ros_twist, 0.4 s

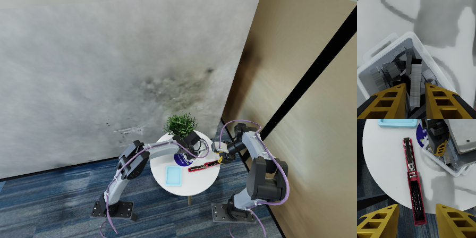R 253 -253 120, -4 54 -84, 100 7 -1, 42. L 317 -126 30, 25 -40 -88, -94 -33 -11, 19. Camera -110 -50 884, 64 3 -77, 3 -100 -2

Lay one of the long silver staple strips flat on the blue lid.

right_twist: {linear: {x: 0.000, y: 0.000, z: 0.000}, angular: {x: 0.00, y: 0.00, z: 0.00}}
right_gripper: {position: 0.042}
left_twist: {linear: {x: -0.001, y: 0.000, z: 0.001}, angular: {x: 0.00, y: 0.00, z: 0.00}}
left_gripper: {position: 0.019}
